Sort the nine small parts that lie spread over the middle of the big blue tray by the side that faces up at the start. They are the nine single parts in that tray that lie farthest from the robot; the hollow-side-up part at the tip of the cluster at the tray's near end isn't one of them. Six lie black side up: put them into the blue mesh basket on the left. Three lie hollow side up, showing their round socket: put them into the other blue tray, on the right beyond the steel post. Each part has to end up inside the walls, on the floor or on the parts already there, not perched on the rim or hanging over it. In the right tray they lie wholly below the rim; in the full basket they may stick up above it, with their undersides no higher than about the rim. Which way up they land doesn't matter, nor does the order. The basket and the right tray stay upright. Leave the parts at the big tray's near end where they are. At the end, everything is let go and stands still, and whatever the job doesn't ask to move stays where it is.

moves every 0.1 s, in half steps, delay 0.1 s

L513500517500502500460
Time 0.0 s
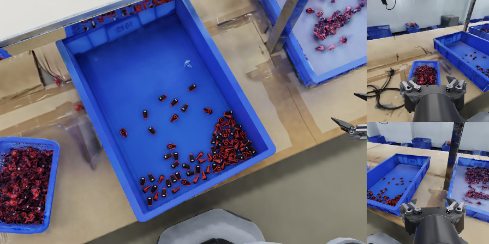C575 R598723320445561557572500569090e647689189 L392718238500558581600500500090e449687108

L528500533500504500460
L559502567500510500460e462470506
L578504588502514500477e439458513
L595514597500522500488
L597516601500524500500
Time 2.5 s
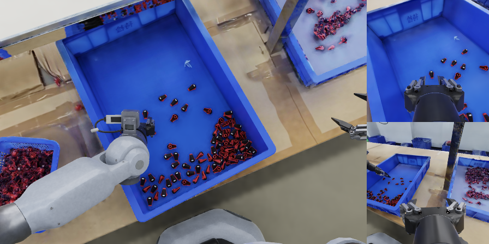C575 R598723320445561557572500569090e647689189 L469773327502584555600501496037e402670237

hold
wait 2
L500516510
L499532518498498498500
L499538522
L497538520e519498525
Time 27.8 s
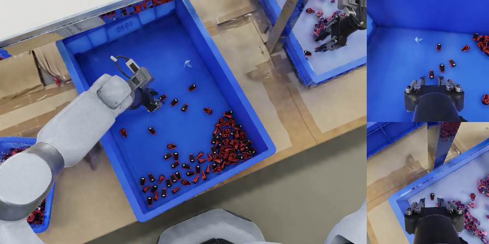C575 R604763381472596505514499599036e617649300 L482782345535590527560500420030e425658260

R441418439e551434436 L500500504502500500474
R423432432e549448434 L500500502500500500484
R398456423 L502500500500500500484
R388470419 L502500500500500500484
R394492417
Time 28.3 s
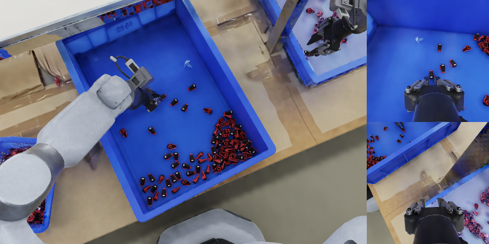C575 R587745366472596506515499599036e627634286 L481782345535590527561501421016e425660260

R403500425
R433504445e513500487
R452502462e508502492 Le494508496
R479502483 Le492508496
R492500492
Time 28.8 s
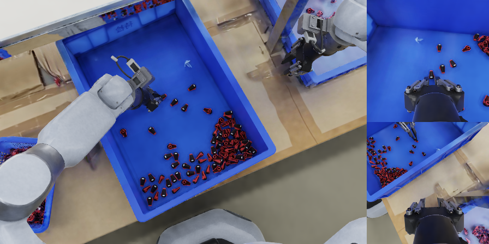C575 R570745353472596505514499599036e630631282 L482782345534590527561501420016e425660260

hold
hold
hold
hold
hold
hold
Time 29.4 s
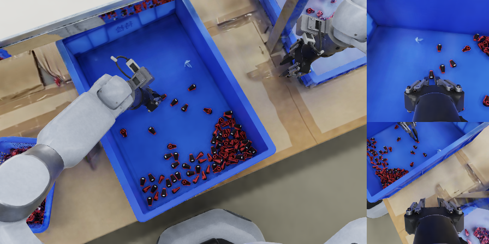C575 R568745352472596504514500599036e630630282 L482782345535590527561500421016e424659259

R492500496 L496480490
R482500493 L493458482
R467496486 L479420469502498500490
R457494484500500498500 L470394457502494500490
R443492475498502496500e461466514 L453388444502492500490
R431490471498502494500e449458518 L443390435502492500490
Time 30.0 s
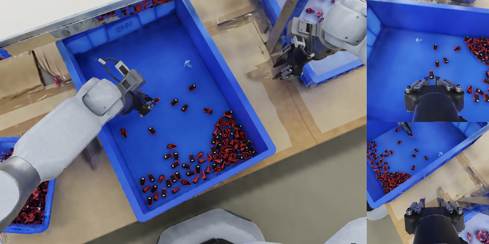C575 R562744350472596505515499599036e627629282 L476767337534590528563500422016e416649250

R432490467498500492500 L423406430500490502490e456412406
R428490464498500492500 L413420430500490502490e465418402
R424496464498500492500e431460523 L399436429500488502490
R422502464496500492500e417456524 L389450431500486502490
R435512469496500490500 L383466432500486502490
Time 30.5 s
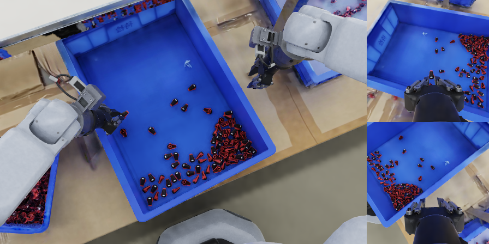C575 R543741342479598504518500598036e614620287 L454747319530590530570500429016e404632225

R441520471498502490500 L379478436500486500490e477476403
R445528473498502492500e423482524 L375494440498486500490e484484415
R447536475498500494500e413480522 L368504446500486502490
R459548482498500492500 L366520454500484502490
R465558482498502492500 L370532458500486502490
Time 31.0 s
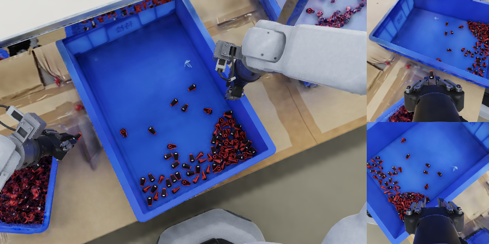C575 R530746337485599504520499598036e596614293 L427744304526591532577500436016e397630203

R467566488498502494500e416512530 L373550466500488502490
R468572490498500494500e407514528 L373562472500488502490
R482570497498500492500 L393572479500490500490
R488566497 L413572486500490500490
R488552501e445520515 L440558493498494502490
